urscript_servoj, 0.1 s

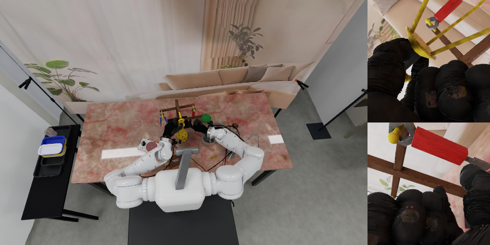R joints -46 -44 12 -70 -139 32 -24, 560 -137 161, 91 15 -38, 9 -98 -17, 34, tips 8 -122 200, 6 -170 199, 8 -122 129, 21 -120 123, 32 -118 111. L joints 64 -57 -24 -105 1 19 44, 470 -38 282, 34 -94 5, 94 34 1, 14, tips -2 126 187, -5 159 187, -1 122 125, 9 123 120, 18 125 101. Camera -197 -17 1426, 50 -3 -86, -9 -100 -2
servoj([-0.8029, -0.7705, 0.2180, -1.2245, -2.4215, 0.5523, -0.4121]) # right
rq_move(166) # right
set_thumb([0.008, -0.122, 0.200]) # right
set_index([0.006, -0.170, 0.199]) # right
set_middle([0.008, -0.122, 0.129]) # right
set_ring([0.021, -0.120, 0.123]) # right
set_little([0.032, -0.118, 0.111]) # right
servoj([1.1234, -1.0003, -0.4247, -1.8346, 0.0109, 0.3382, 0.7756]) # left
rq_move(217) # left
set_thumb([-0.002, 0.126, 0.187]) # left
set_index([-0.005, 0.159, 0.187]) # left
set_middle([-0.001, 0.122, 0.125]) # left
set_ring([0.009, 0.123, 0.120]) # left
set_little([0.018, 0.125, 0.101]) # left

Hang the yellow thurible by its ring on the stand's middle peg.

rq_move(160) # right
servoj([1.1061, -1.0110, -0.4297, -1.8067, 0.0022, 0.3268, 0.7621]) # left
rq_move(255) # left
set_index([-0.005, 0.159, 0.188]) # left
